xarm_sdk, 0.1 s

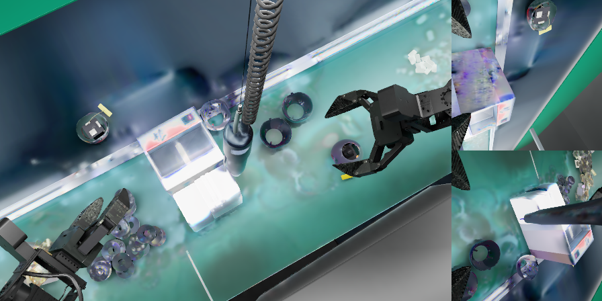R 256 -214 151, 27 67 -69, 92 -40 -3, 95. L 371 175 142, 52 -73 -43, -24 -62 75, 94. Camera 168 50 948, 20 -11 -97, -48 -88 0
right.set_servo_cartesian([255.7, -214.3, 151.2, -177.8, -46.2, 64.7])
right.set_gripper_position(850)
left.set_servo_cartesian([370.6, 174.8, 141.6, 120.1, -30.0, 19.3])
left.set_gripper_position(847)

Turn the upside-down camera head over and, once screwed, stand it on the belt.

right.set_servo_cartesian([250.0, -229.8, 142.7, -177.2, -43.7, 62.8])
left.set_servo_cartesian([341.5, 175.3, 148.1, 114.5, -22.9, 20.3])
left.set_gripper_position(850)
